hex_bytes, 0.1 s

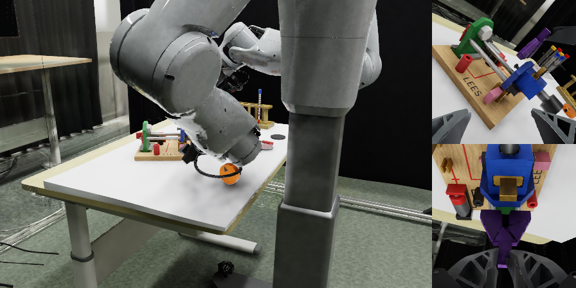R -107 233 1047, -72 69 -2, 3 0 -100, 12. L -64 304 918, -39 29 87, 64 -59 49, 54. Camera 389, 0 32 95, 100 0 0

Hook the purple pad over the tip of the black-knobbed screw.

80C806811800800800FFF8008008008008008004D3
